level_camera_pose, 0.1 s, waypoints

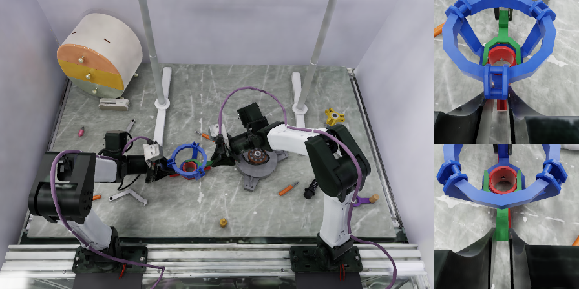R 22 901 468, -86 47 -17, -19 0 98, 15. L -108 906 443, 94 27 20, 21 0 -98, 16. Camera 954, 3 86 51, 100 -4 0
R505725367414547483481500598015 L473727361594527520521500402016

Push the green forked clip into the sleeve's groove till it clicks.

R509725368414548483481500598000 L473727361594527520521500402000
